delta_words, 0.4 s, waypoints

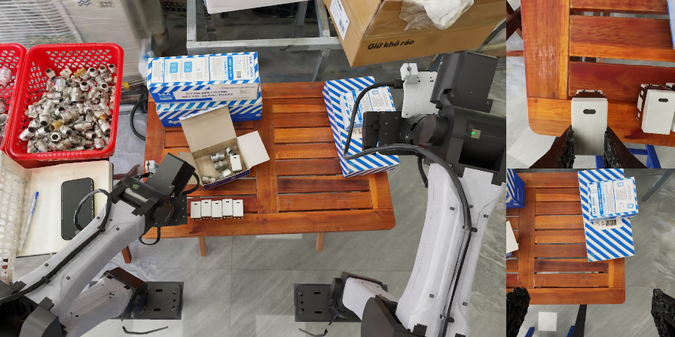R 247 584 288, -1 88 47, 100 1 1, 94. L -186 835 208, -8 98 20, 99 7 8, 22. Camera 900, 1 94 35, 100 -1 0

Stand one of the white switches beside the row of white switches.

L right 13 down 19 away 2 tipaway 2 cw 1 tipright 3 close 5
